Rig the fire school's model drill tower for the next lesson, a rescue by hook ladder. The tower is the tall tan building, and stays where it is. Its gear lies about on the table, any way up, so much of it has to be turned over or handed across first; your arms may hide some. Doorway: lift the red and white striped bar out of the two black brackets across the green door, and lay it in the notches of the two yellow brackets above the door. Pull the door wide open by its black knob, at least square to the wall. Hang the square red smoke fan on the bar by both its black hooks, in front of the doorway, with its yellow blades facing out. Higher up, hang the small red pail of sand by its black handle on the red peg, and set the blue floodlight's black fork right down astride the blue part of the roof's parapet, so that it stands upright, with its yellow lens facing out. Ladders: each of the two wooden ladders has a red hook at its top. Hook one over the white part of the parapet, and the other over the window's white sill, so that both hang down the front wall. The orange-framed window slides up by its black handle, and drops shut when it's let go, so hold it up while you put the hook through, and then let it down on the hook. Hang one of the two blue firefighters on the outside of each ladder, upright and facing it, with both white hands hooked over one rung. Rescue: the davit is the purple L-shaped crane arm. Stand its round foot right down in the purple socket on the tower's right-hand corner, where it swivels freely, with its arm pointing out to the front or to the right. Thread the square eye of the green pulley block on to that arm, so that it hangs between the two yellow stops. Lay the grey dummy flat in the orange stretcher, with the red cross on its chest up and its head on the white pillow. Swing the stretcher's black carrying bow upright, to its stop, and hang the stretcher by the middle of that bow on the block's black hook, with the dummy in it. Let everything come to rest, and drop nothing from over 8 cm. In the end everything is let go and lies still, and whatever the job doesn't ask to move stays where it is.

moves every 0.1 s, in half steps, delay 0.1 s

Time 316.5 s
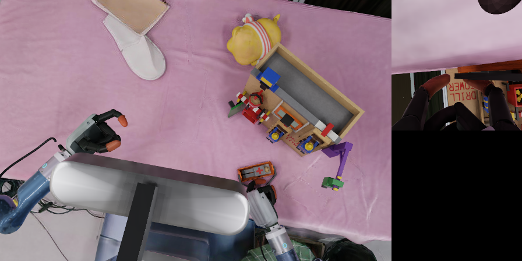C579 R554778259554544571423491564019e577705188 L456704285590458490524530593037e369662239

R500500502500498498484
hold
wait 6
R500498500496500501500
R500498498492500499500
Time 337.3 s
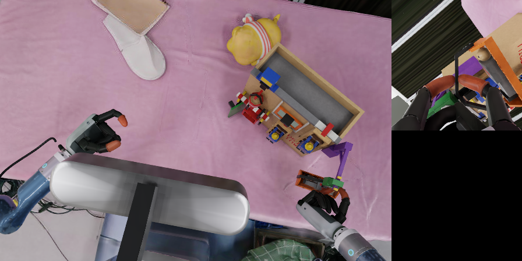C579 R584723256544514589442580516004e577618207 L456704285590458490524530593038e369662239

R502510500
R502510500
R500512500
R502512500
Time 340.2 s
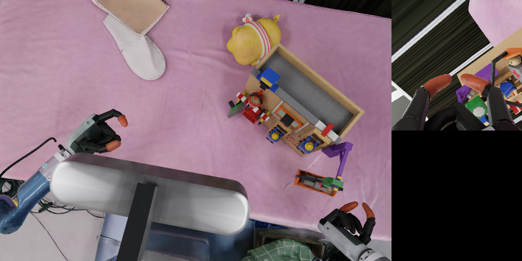C579 R594715245545514588442580517014e577615200 L456704285590458490524530593038e369662239

R504498501
hold
hold
hold
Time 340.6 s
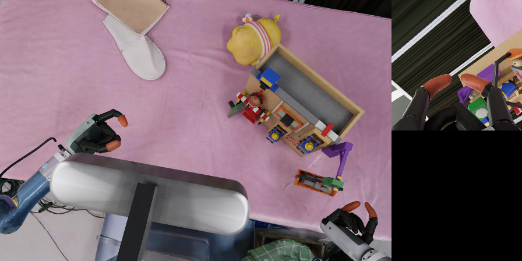C579 R594715246545513588442580517014e577615200 L456704285590458490524530593038e369662239

hold
hold
hold
hold
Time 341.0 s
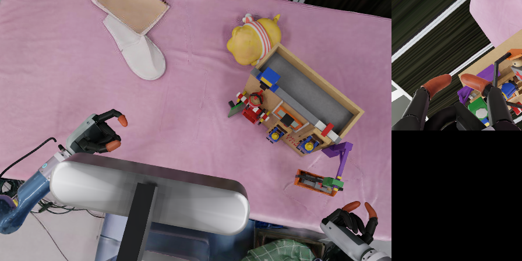C579 R594715246545513588442580517014e577615200 L456704285590458490524530593038e369662239

hold
hold
hold
hold
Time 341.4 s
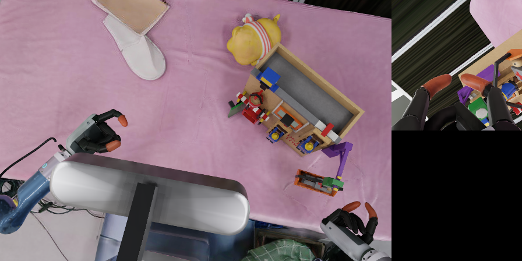C579 R594715246545513588443580517014e577615200 L456704285590458490524530593038e369662239

hold
hold
hold
hold
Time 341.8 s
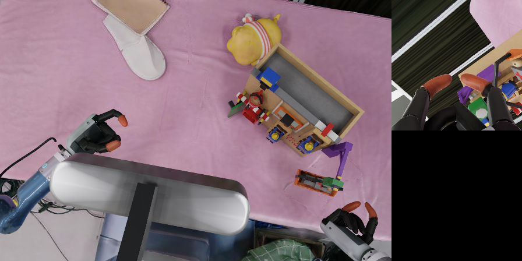C579 R594715246545513588443580517014e577615200 L456704285590458490524530593038e369662239

done
